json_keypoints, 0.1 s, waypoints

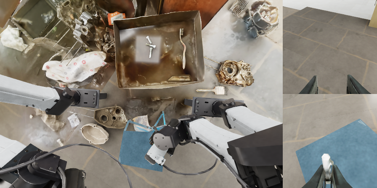R -215 -55 390, -79 34 -51, 49 84 -21, 10. L -311 139 646, -94 3 -35, 2 100 1, 35. Camera 39 5 933, -1 3 -100, 7 -100 -3
{"right": {"points": [-120.1, -95.9, 450.4, -222.7, -67.8, 392.7, -207.7, -42.3, 386.5]}, "left": {"points": [-198.6, 136.3, 687.7, -310.4, 166.7, 646.1, -311.7, 111.9, 645.7]}}

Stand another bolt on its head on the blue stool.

{"right": {"points": [-151.0, -110.5, 398.4, -257.7, -96.0, 344.4, -252.3, -76.8, 342.6]}, "left": {"points": [-198.0, 135.6, 688.2, -309.6, 166.4, 646.2, -311.3, 111.8, 646.2]}}
